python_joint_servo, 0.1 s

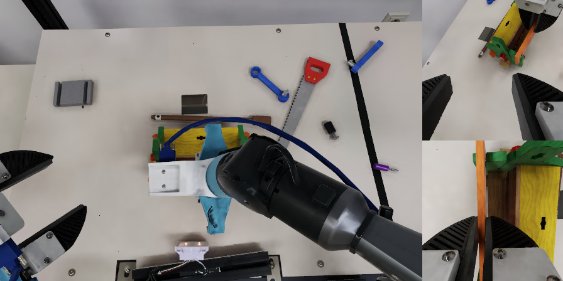R joints 48 88 -58 2 45 -43, 223 -15 91, 20 27 -94, 98 -1 20, 7. L joints -6 36 -40 -29 57 68, 186 168 225, 60 -48 -64, -78 -50 -36, 66. Camera 105 -31 619, 34 -1 -94, -3 -100 0
right.servo_j([0.839, 1.543, -1.020, 0.039, 0.786, -0.757])
right.gripper.move(0.007)
left.servo_j([-0.113, 0.630, -0.704, -0.512, 1.002, 1.192])
left.gripper.move(0.066)

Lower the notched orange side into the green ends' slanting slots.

right.servo_j([0.834, 1.542, -1.003, 0.055, 0.760, -0.771])
right.gripper.move(0.000)
left.gripper.move(0.065)
